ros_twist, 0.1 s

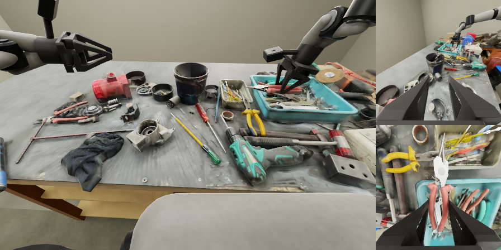R 491 -255 108, 2 18 -98, 100 -8 0, 41. L 469 276 225, 37 -91 -17, -93 -37 0, 39. Base. Camera 62 61 364, 70 0 -71, 0 -100 0

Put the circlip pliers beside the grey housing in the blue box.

right_twist: {linear: {x: 0.024, y: 0.011, z: -0.016}, angular: {x: 0.06, y: 0.12, z: 0.22}}
right_gripper: {position: 0.000}
left_twist: {linear: {x: 0.000, y: 0.000, z: 0.000}, angular: {x: 0.00, y: 0.00, z: 0.00}}
left_gripper: {position: 0.040}
cmd_vel: {linear: {x: 0.000, y: 0.000}, angular: {z: 0.00}}
